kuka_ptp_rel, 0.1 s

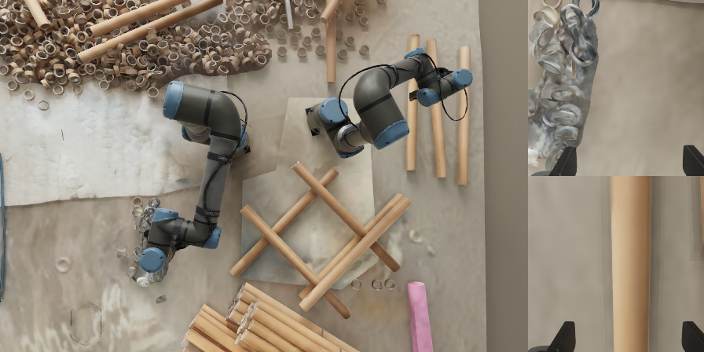R joints -166 -89 -124 -59 89 -59, -35 -659 95, 0 0 -100, -30 -95 0, 87. L joints 62 -88 -99 -81 90 150, -366 560 263, 0 0 -100, 4 -100 0, 87. Camera -211 247 1663, 1 -7 -100, -25 -96 7

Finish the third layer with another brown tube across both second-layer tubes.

R: PTP_REL {A1 0.19, A2 -0.39, A3 0.08, A4 0.29, A5 0.00, A6 0.17}
R: GRIP(87.5)
L: GRIP(87.6)
